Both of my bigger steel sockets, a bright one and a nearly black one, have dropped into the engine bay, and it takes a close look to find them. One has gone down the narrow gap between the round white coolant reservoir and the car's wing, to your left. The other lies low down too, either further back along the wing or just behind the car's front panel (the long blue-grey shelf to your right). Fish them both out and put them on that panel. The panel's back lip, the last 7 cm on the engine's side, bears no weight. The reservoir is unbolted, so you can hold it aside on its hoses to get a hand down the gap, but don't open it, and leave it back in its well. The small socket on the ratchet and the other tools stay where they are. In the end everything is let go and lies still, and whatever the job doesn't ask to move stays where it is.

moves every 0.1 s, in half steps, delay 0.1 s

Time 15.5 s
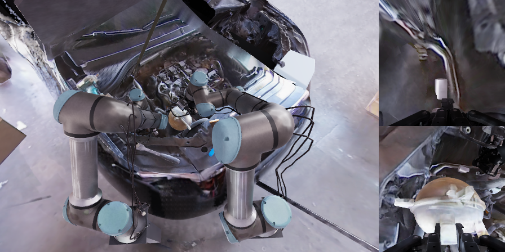C560 R493756425478597511433477570024 L438792423509600498413507451000

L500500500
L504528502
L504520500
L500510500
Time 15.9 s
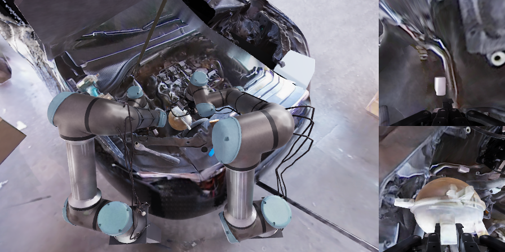C560 R493756425478597511433477570024 L438792423509600498413507451000

L500506500
hold
hold
hold
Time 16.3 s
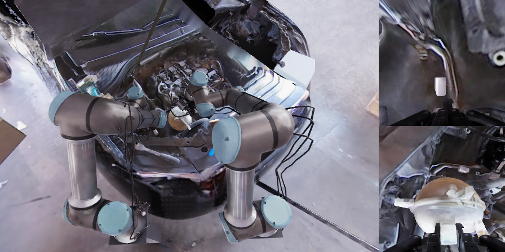C560 R493756424478597511433477570024 L438793423509600498413507451000

hold
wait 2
L502508494500500500532
L505518490500500500532
L511528487500500500532
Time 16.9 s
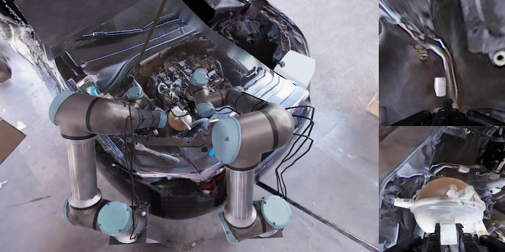C560 R493756424478597511433477570024 L438793423509600498413507451000

L515538487500500500532
L519540491500500500518
L520542497
L520542501
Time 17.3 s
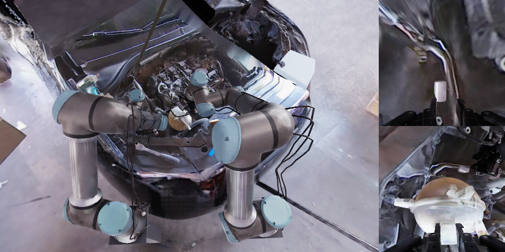C560 R493756424478597511433477570024 L440797421509600498413507451032

L520540505
L516530505
L512518507
L508510505
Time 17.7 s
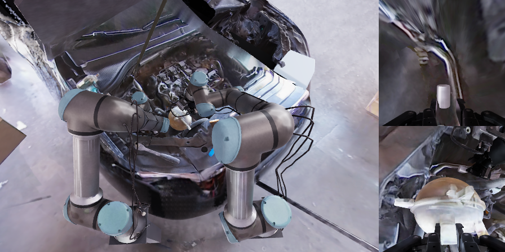C560 R493756424478597511433477570024 L442802422509600498413507451032

L504504504
L504502502
hold
hold
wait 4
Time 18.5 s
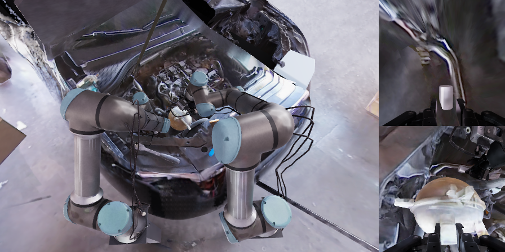C560 R493756424478597511433477570024 L442802422509600498413507451032

L500512500
L502524500
L504532500
L506536500
L506536500
L504536500
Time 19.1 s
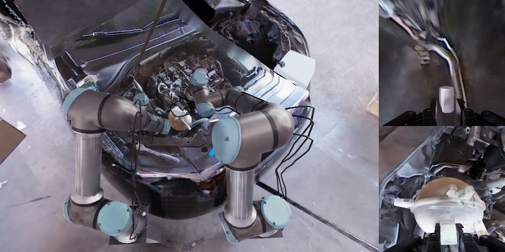C560 R493756424478597511433477570024 L443806422509600498413507451032

L504534500
L502532500
L502524500
L502516500
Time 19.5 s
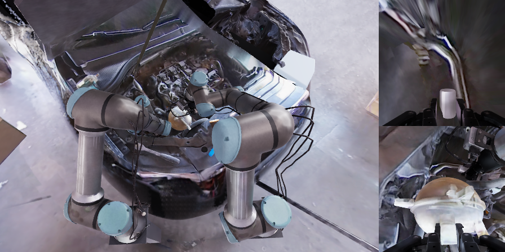C560 R493756424478597511433477570024 L443810422509600498413507451032

L500510500500500500468
L500504500498500500468
L500502500500500500468
hold
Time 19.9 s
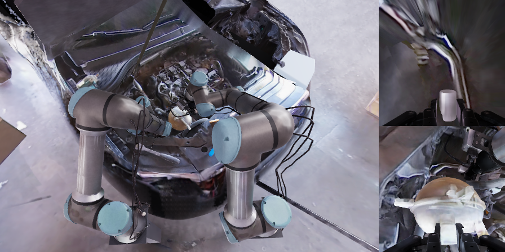C560 R493756424478597511433477570024 L443811422509600499413507451025

L500500500500500500475
L500498500500500500475
L500496498500500500475
L498494498
L498494498
L498480498
L496466498
L494452498
L492442497
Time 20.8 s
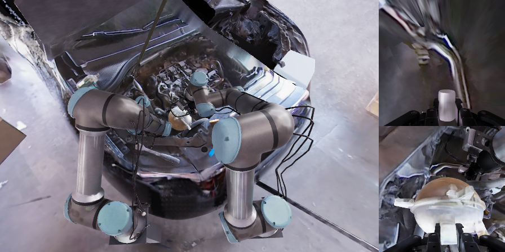C560 R493756424478597511433477570024 L443809422509600499413507451025

L482430493
L473420488498500500490
L467400486
L463384486
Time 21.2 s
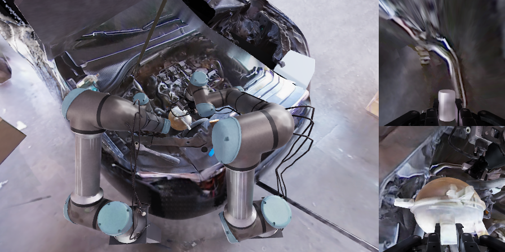C560 R493756424478597511433477570024 L442801422509600498413507451025

L469352490
L474326494
R484504497502498504490 L480302501
R466506494504498506490 L486284505
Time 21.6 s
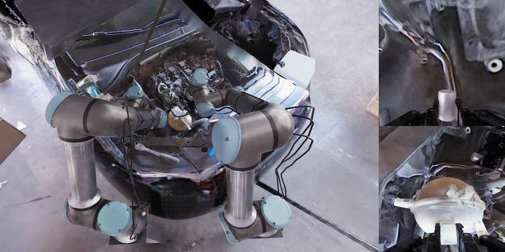C560 R493756424478597511433477570024 L438784421509600498413507451025

R439512488507494513490 L489282507
R417518484509494515490 L491286507
R401520481511492519490 L494318506
R391522479511492519490 L494350504
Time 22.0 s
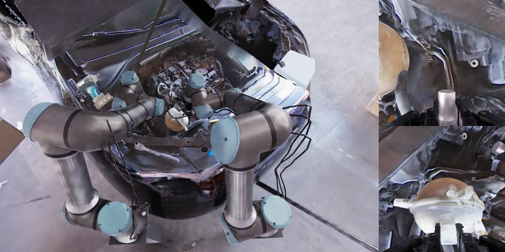C560 R485757423473596513432472568024 L437759422509600498413507451025

R405534482509492517490 L496396502
R423546487507494514490 L496434500
R448548493505496510490 L496462500
R468548496504498506490 L498478498
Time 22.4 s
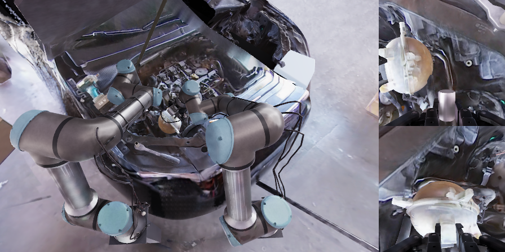C560 R475761421467593515433465565024 L437747423509600498413507451025

R482544499 L498486498
R490540499 L498492498
R496528500 L498496500
R498520500
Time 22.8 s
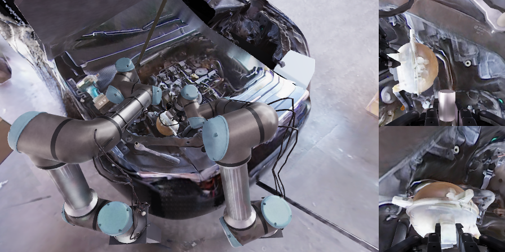C560 R472766421465592516433464565024 L437745422509600498413507451025

R500512500
R500506500
R500504500
R500504498
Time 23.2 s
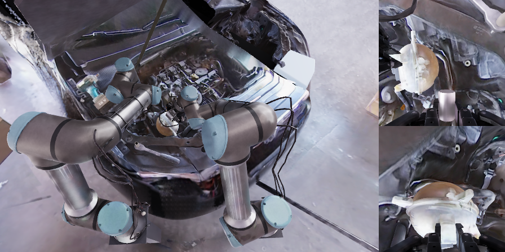C560 R472767421465592516433463564024 L437746423509600498413507451025

R500504498
R500504498
R500504498
R500504498
R500504498
R500504498
R500504498
R500504498500500500519
R500502498500500500519
R500502498500500500519
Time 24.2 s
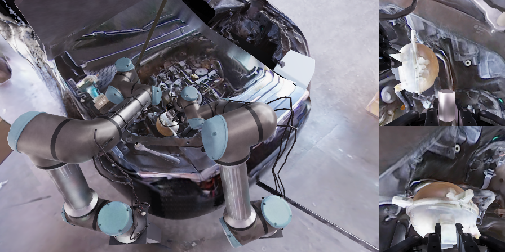C560 R472767421465592516433463564024 L437746423509600498413507451025

R500502498500500500519
R508482497500500500515
R514462493
R531418486
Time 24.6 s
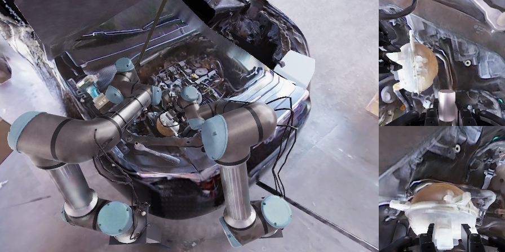C560 R473767421465592516433463565043 L437746423509600498413507451025

R547380481
R576354495498486496514
R600338509497472492514
R623368546495450486514
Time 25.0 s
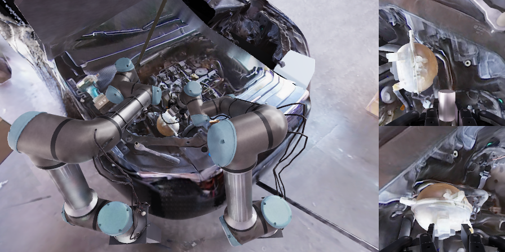C560 R479753419466593515431464563043 L437746423509600498413507451025

R637400579493430482514
R643438604493416478500
R646464622492406475500
R650486630490402473500
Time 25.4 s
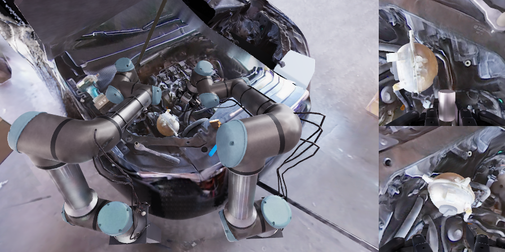C560 R495741429471596503413472541057 L437746423509600498413507451025

R649494636490400473500
R649500638490398473500
R649502638490398473500
R649504638490398473500
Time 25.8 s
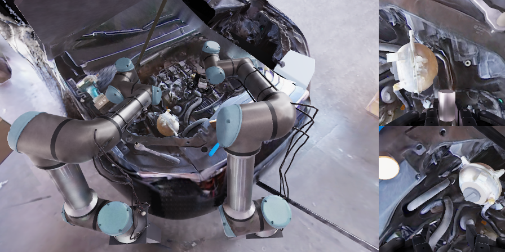C560 R512741446484598490401484502057 L437746423509600498413507451025

R649506640488398473500
R651524636488398473500
R654540632488398473500
R643580608490412475500
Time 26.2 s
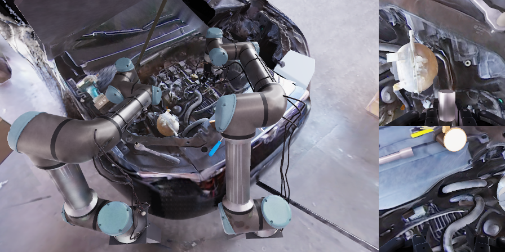C560 R530742463501598482408494461057 L437746423509600498413507451025

R629612583491426479500
R603646545495448486500
R581668517497466490500
R563678494498480494500
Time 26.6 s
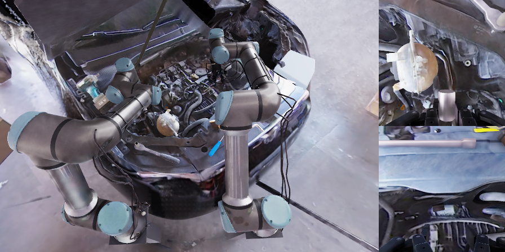C560 R544756472515597482423500436057 L437746423509600498413507451025

R549684479498490498500
R538660474
R530636476
R519594481
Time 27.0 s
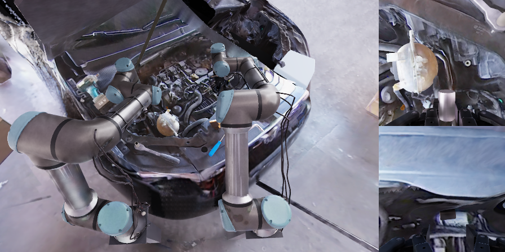C560 R550777470516597482426500433057 L437746423509600498413507451025

R513560487
R509534493
R504518496
R504510498
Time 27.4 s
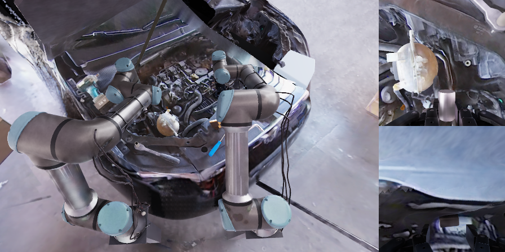C560 R551783468516597482426500433057 L437746423509600498413507451025

R502506498
R502502498
hold
hold
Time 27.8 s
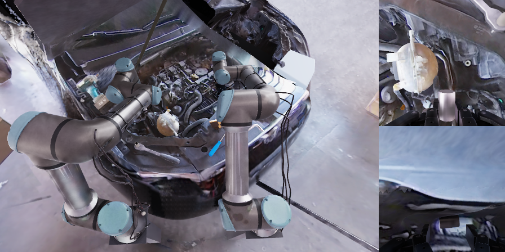C560 R551784468516597482426500433057 L437746423509600498413507451025

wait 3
R498518498500494500500
R496536494500490500500
R497554490500486500500
R497568486500484500500
R497564488500486500500
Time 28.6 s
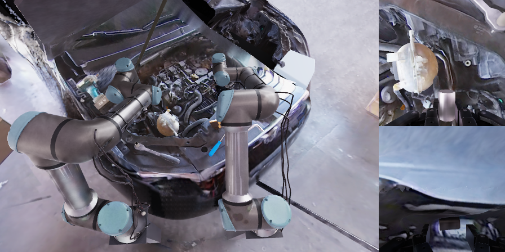C560 R551788467517597482429500430057 L437746423509600498413507451025

R499556488500490500500
R501548490500494500500
R503542492
R503538492
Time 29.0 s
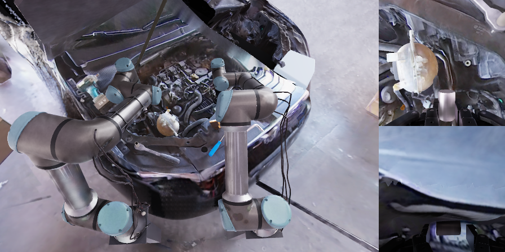C560 R552795466518597483432500427057 L437746423509600498413507451025

R504536494
R504528496
R504520496
R502510498500500500460
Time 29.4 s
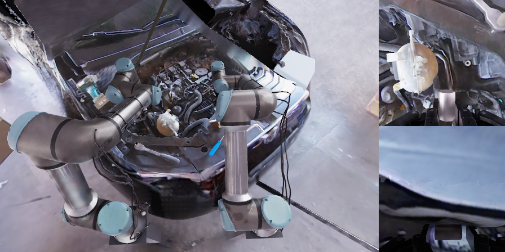C560 R552798465518597483432500427057 L437746423509600498413507451025

R500504498500500500460
R500500500500500500460
hold
R500498500500500500460
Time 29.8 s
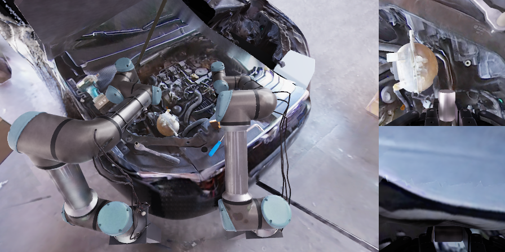C560 R552799465518597483432500427039 L437746423509600498413507451025

R500500500500500500461
R500500500500500500461
R500500500500500500461
R498486504
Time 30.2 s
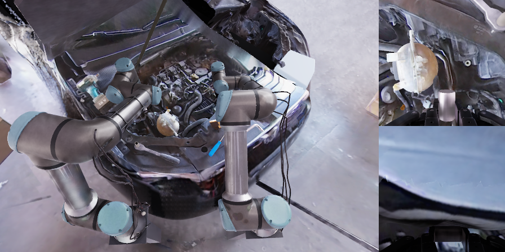C560 R552799465518597483432500427039 L437746423509600498413507451025

R494472506
R489454509
R487436515
R479400521
R474370524
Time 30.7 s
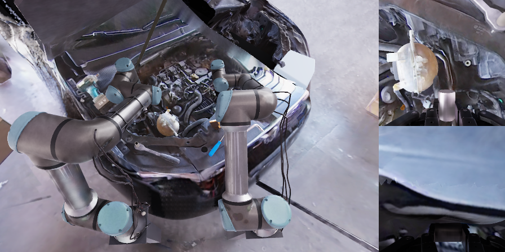C560 R551793466518597483432500427039 L437746423509600498413507451025

R466334530
R462308534
R462290534
R462280532
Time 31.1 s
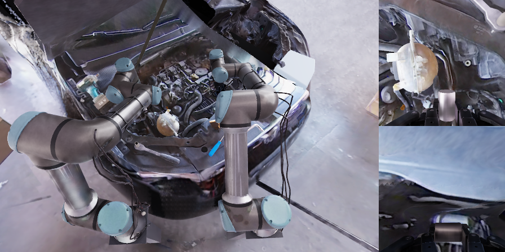C560 R547774470518597483432500427039 L437746423509600498413507451025

R484282501504502502490
R506286472506504502490
R545328425508508507490
R580368385510510507490
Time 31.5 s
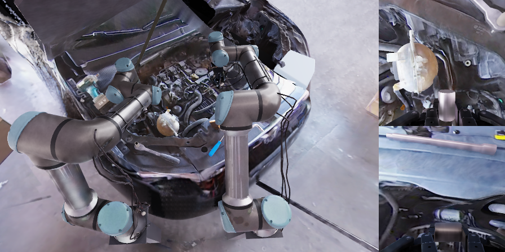C560 R546748470517597484431500427039 L437746423509600498413507451025

R606416355509512509490
R623448336511514509490
R630470324511514511490
R634482320513516511490
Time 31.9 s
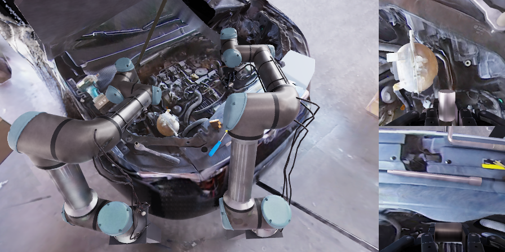C560 R559738452513598487427500431039 L437746423509600498413507451025

R634494318513516511490
R636502317513516511490
R619538339511512509490
R601572360509510509490
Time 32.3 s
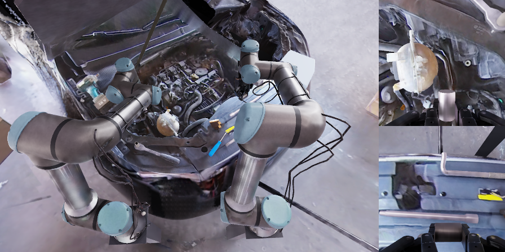C560 R576738431508599491423500436039 L437746423509600498413507451025

R571612400506508506490
R544640435504506504490
R524646464
R511646481
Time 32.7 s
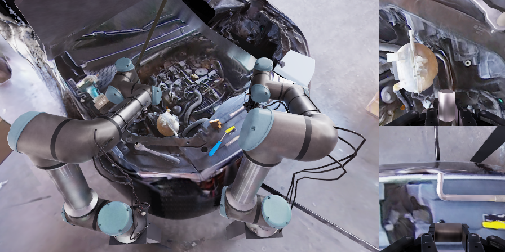C560 R584751419505600493421500439039 L437746423509600498413507451025

R505618490
R502592496
R500566498
R500550498
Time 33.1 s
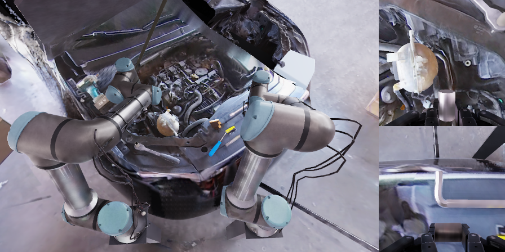C560 R585765418505600494421500439039 L437746423509600498413507451025

R500532500
R500520500
R500512500
R500506500
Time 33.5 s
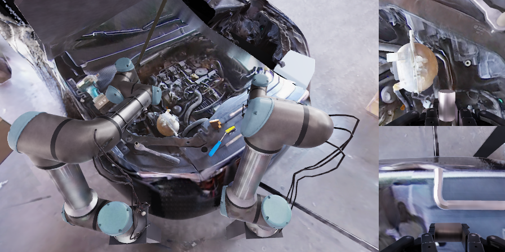C560 R585768418505600494421500439039 L437746423509600498413507451025

hold
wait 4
R500502500
R500504500
R500504500500500500516
